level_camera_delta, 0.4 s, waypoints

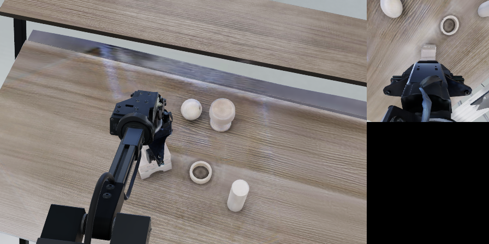R -57 759 337, 0 100 0, 40 0 -92, 28. Camera 852, 0 89 45, 100 0 0

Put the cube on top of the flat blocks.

R501503500500501500472
